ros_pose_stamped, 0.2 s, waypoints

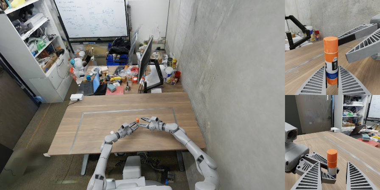R 669 42 169, 49 81 -34, 86 -52 0, 63. L 682 69 113, 63 -72 -29, -76 -65 0, 28. Camera -41 43 1286, 68 -2 -73, -5 -100 -2
right_pose: {position: {x: 0.6687, y: 0.0418, z: 0.1687}, orientation: {x: -0.712, y: -0.402, z: -0.501, w: 0.283}}
right_gripper: {position: 0.0629}
left_pose: {position: {x: 0.6816, y: 0.0692, z: 0.1135}, orientation: {x: 0.730, y: -0.334, z: 0.542, w: 0.248}}
left_gripper: {position: 0.0279}

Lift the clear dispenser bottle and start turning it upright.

right_pose: {position: {x: 0.6551, y: 0.0079, z: 0.1662}, orientation: {x: -0.737, y: -0.405, z: -0.471, w: 0.265}}
right_gripper: {position: 0.1040}
left_pose: {position: {x: 0.6653, y: 0.0983, z: 0.1052}, orientation: {x: 0.757, y: -0.277, z: 0.553, w: 0.210}}
left_gripper: {position: 0.0201}
